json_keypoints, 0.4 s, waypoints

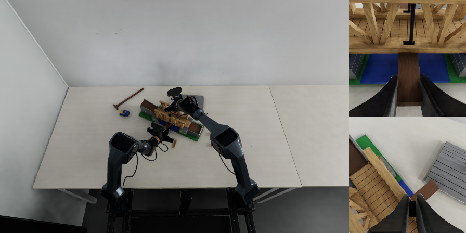R 487 15 139, 57 24 -79, 38 -92 0, 8. L 384 73 42, 79 -40 -48, -46 -89 -1, 23. Camera -170 17 1070, 53 0 -85, -1 -100 -1
{"right": {"points": [419.4, -13.7, 233.2, 482.0, 28.0, 138.6, 492.9, 1.9, 138.6]}, "left": {"points": [290.0, 120.6, 99.3, 374.4, 53.9, 42.0, 394.0, 91.9, 42.6]}}

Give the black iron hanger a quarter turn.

{"right": {"points": [413.1, 7.8, 231.2, 486.0, 31.2, 137.8, 482.5, 4.1, 132.4]}, "left": {"points": [290.0, 120.6, 99.3, 379.6, 64.0, 42.2, 388.7, 81.8, 42.5]}}
